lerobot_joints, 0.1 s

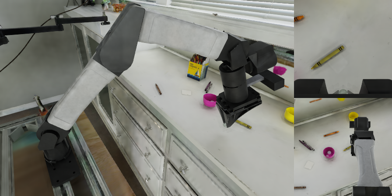R joints -27 133 118 -50 0 0, 461 -232 41, 38 -19 -90, -45 -89 0, 14. Camera 30 -409 400, 48 68 -56, 82 -58 0
{"j1.pos": -26.6, "j2.pos": 133.2, "j3.pos": 117.7, "j4.pos": -49.5, "j5.pos": 0.2, "j6.pos": 0.0, "grip.pos": 20}

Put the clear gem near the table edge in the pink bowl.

{"j1.pos": -17.9, "j2.pos": 126.3, "j3.pos": 116.4, "j4.pos": -46.9, "j5.pos": 0.1, "j6.pos": 0.2, "grip.pos": 0}
